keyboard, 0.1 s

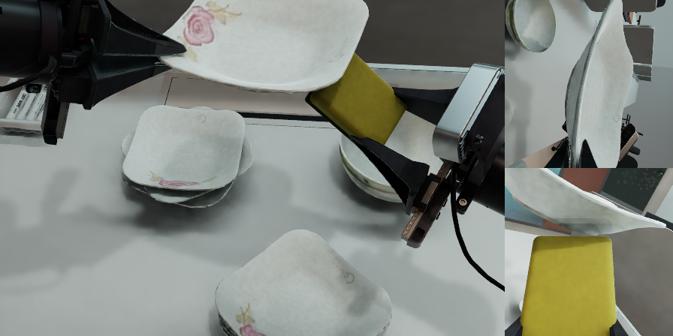R 112 340 372, -82 -5 57, 54 -40 74, 47. L -67 268 369, 85 38 36, 34 -92 17, 8. Camera 609, 0 74 68, 100 0 0

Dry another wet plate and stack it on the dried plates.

R> r5 w2 x45 L> x8
